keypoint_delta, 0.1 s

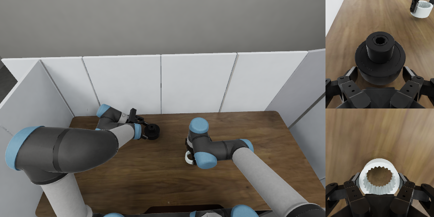R 144 867 410, 0 100 0, 31 -1 -95, 65. L -105 866 573, 76 64 -3, -3 -1 -100, 82. Camera 912, -1 75 66, 100 1 0

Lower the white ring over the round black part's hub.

R500498500512501463487501540 L500497501501501541499499461
